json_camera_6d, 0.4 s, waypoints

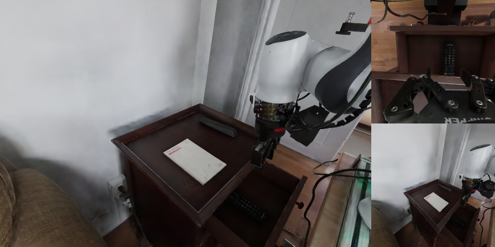R 233 117 530, 11 85 52, -69 44 -57, 65. Camera 675, 7 -85 -52
{"arm": {"position": [0.233, 0.117, 0.530], "rotation": [0.712, 0.296, -0.637, -0.693, 0.439, -0.572], "gripper": 0.065}}

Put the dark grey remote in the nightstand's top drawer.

{"arm": {"position": [0.229, 0.077, 0.591], "rotation": [0.743, 0.283, -0.606, -0.663, 0.434, -0.610], "gripper": 0.066}}
